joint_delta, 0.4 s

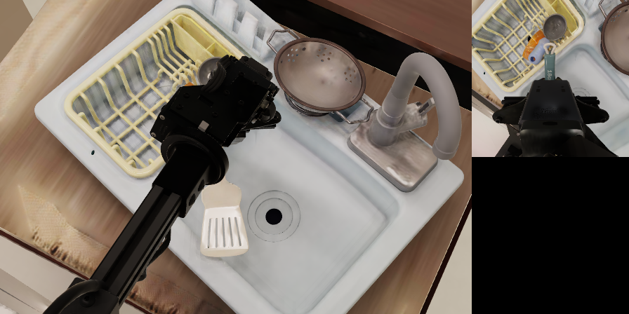R joints 2 -3 20 16 63 -37, 303 44 139, 15 22 -96, 53 -84 -11, 12. Camera 63 -97 746, 34 17 -92, 45 -89 0

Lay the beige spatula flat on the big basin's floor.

R496486496466570346488
